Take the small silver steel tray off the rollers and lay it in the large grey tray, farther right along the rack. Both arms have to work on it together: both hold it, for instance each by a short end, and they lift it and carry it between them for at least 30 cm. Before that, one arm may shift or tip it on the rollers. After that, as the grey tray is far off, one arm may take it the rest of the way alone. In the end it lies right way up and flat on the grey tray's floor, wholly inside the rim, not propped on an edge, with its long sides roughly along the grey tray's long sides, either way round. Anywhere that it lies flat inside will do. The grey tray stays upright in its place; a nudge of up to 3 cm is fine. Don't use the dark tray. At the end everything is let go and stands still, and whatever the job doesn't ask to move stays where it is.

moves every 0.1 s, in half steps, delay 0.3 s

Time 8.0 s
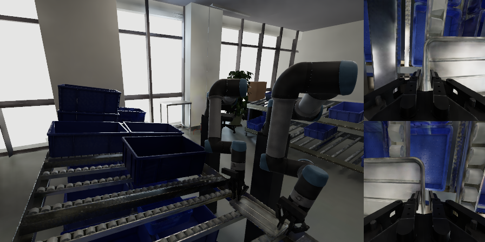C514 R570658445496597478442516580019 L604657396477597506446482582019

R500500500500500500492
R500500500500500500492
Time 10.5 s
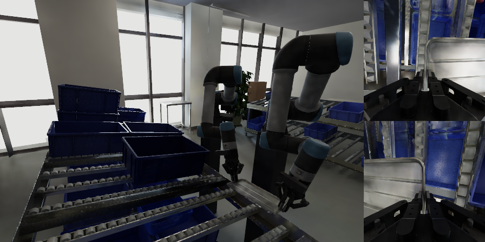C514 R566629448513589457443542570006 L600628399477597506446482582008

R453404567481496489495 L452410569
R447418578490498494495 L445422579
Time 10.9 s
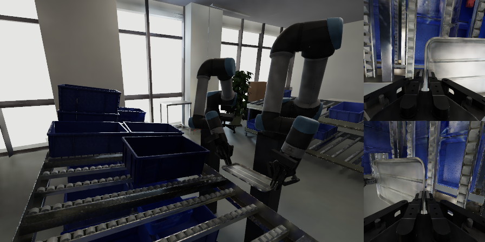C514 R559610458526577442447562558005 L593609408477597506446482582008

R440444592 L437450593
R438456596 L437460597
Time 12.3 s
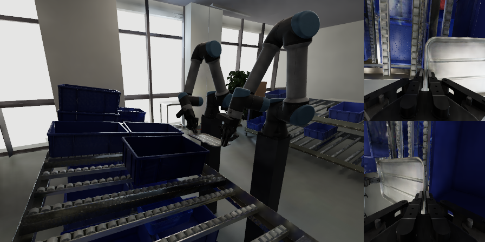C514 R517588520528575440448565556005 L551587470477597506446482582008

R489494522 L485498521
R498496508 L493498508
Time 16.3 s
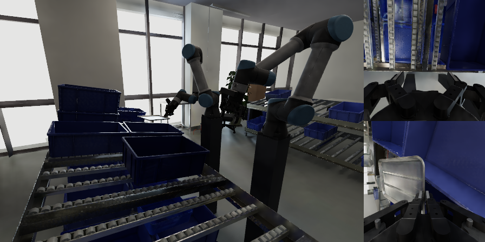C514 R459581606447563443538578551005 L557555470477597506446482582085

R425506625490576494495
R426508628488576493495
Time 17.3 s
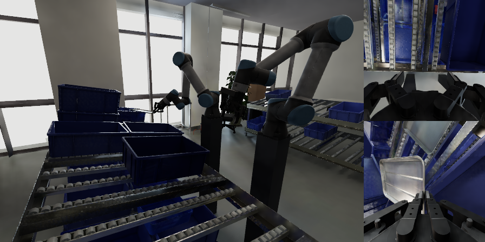C514 R423584668429567521558573463005 L558555470477597506446482582085

R435518629493552496495
R445518611495540497495
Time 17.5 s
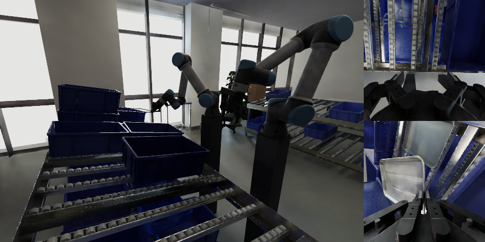C514 R416585681437569534550570449005 L558555470477597506446482582085

R450516598497534498495
R463516578497524498495
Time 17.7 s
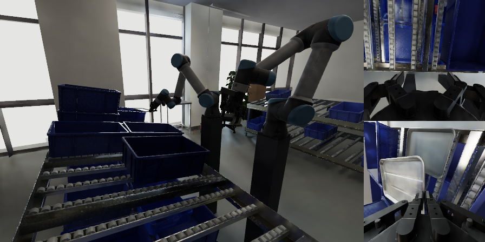C514 R410587693444571542541568440005 L558555470477597506446482582085

R469512568498520496495
R482510545499512497495
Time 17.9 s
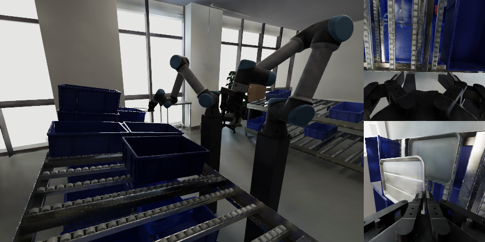C514 R405588701449572547535567435005 L558555470477597506446482582085

R488508532500508500495
R497506517
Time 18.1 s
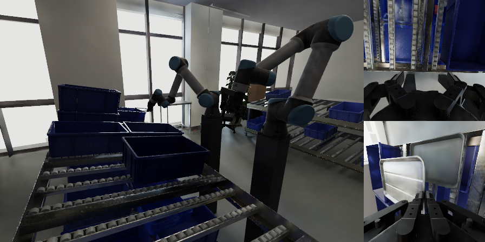C514 R402589707453573549531566432005 L558555470477597506446482582085

R500504512
R503502507
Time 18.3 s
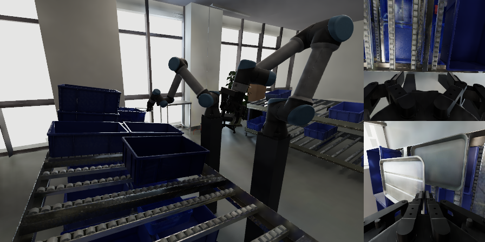C514 R400589710455573551530566431005 L558555470477597506446482582085

R501502505
R501502505
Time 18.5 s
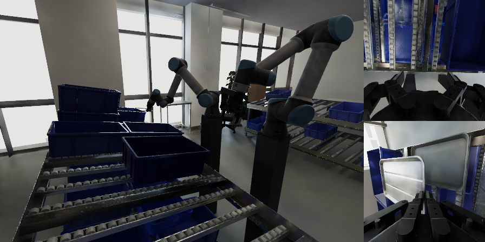C514 R400589711455573551529566431005 L558555470477597506446482582085

R501502505
R501502505
R501502505
R501502505
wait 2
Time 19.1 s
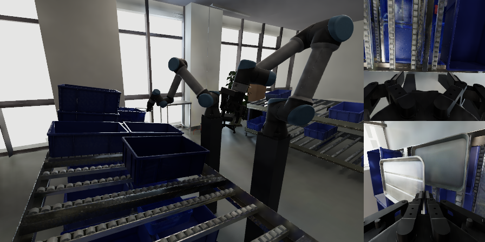C514 R400589711455573551529566431005 L558555470477597506446482582085

hold
hold
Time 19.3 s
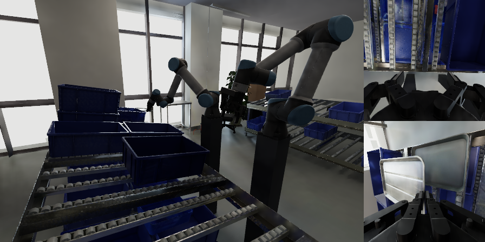C514 R400590711455573551529566431005 L558555470477597506446482582085

R498508508
R495516516
R492542537
R488560551
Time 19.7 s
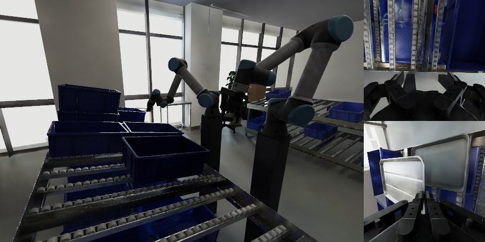C514 R400590712455573551529566431005 L558555470477597506446482582085

R487588560497498498495
R486600559495498497495
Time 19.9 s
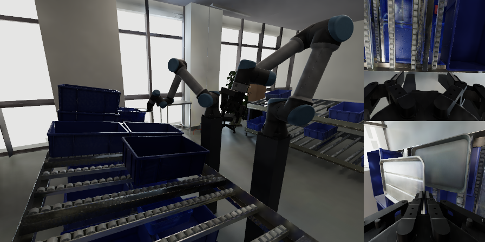C514 R399593714455573551529566431005 L558555470477597506446482582085

R490616548490496494495
R492620537485494491495
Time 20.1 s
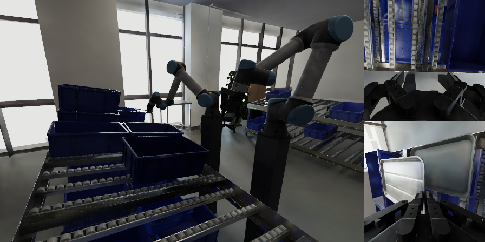C514 R399598719455573551529566431005 L558555470477597506446482582085

R497614517479492488495
R498604508478494487495
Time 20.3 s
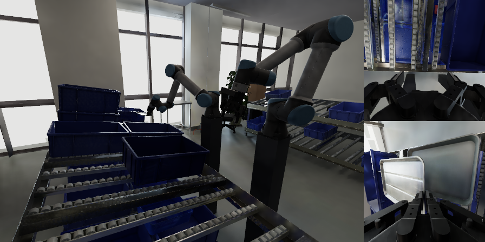C514 R397608724456575549530564429005 L558555470477597506446482582085

R499586497479494488495
R500574496481496489495
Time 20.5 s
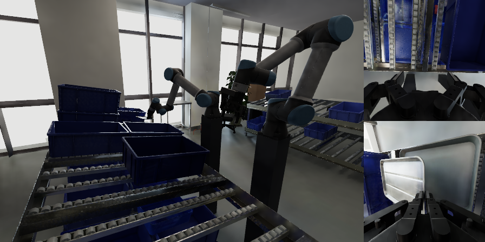C514 R397619727457579544534559427005 L558555470477597506446482582085

R501562494481496489495
R502558492482496487495
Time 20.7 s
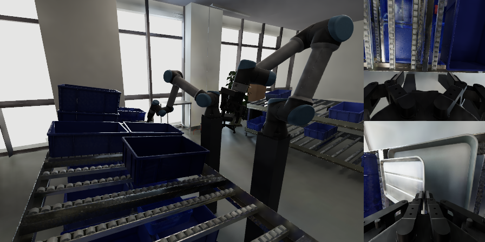C514 R397628728460583538537553424005 L558555470477597506446482582085

R501552491483496490495
R500550488483496490495
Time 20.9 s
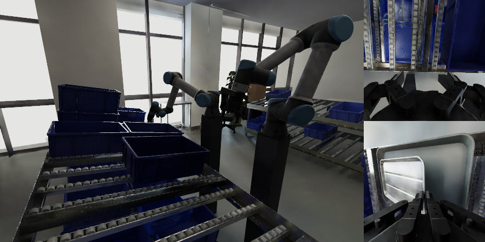C514 R397634727462587532540547421005 L558555470477597506446482582085

R500548488485498491495
R501548487486498489495
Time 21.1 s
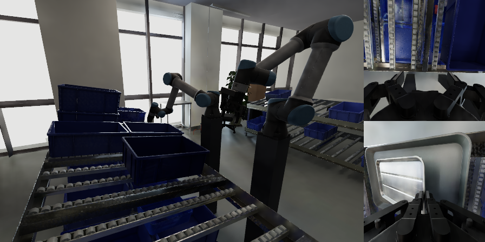C514 R397639727466590527543541419005 L558555470477597506446482582085

R501542487486498492495
R501536487486496492494
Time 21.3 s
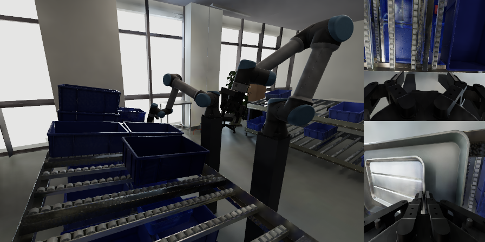C514 R397643726468592522545535418005 L558555470477597506446482582085

R502526489490498494494
R502518492493498496494
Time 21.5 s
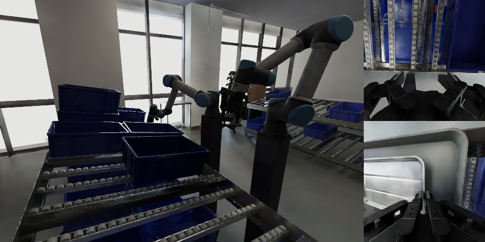C514 R397648725471594517547529417006 L558555470477597506446482582085

R501510494
R501508494
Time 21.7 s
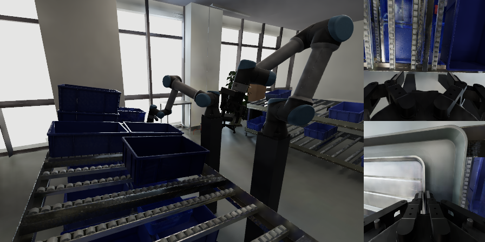C514 R396650724473595514548526416007 L558555470477597506446482582085

R501506494
R503504495
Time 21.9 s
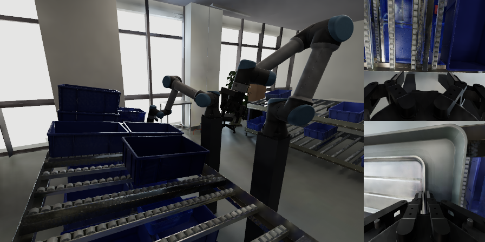C514 R397651724473596513548525416007 L558555470477597506446482582085

R503504495
R501504494
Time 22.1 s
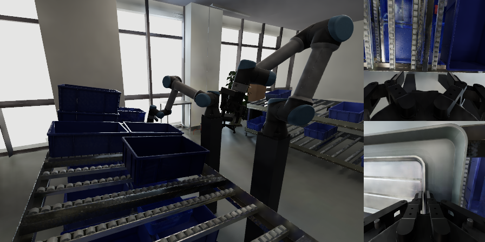C514 R397652724473596512548524416007 L558555470477597506446482582085

R501504494
R501504494
R501504494
R501504494
R502502497
R502502497
R502502497
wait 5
R500498500500500500514
R501498498500500500514
R501490498500500500514
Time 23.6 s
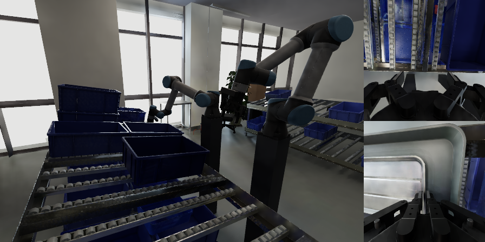C514 R397652724474596512548524416007 L558555470477597506446482582085

R503482499
R504462498502500501505
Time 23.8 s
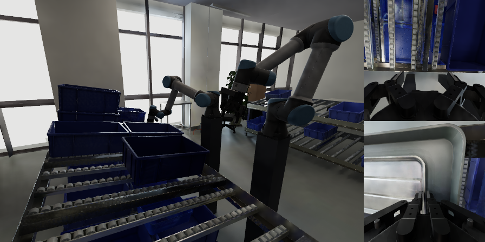C514 R397652724474596512548524416012 L558555470477597506446482582085

R507448497502500501505
R508424498502500501522
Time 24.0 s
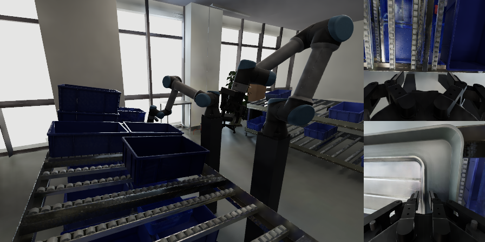C514 R398651723474596512549524416020 L558555470477597506446482582085

R509412501502500501517
R508402502502500501537
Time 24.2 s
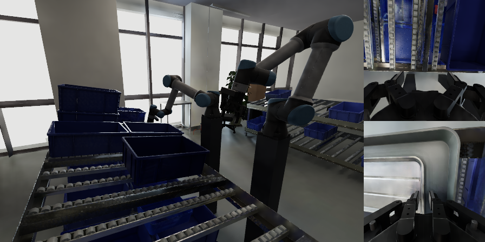C514 R399648722474596512549524416025 L558555470477597506446482582085

R507402504502500501524
R504408505502502501540
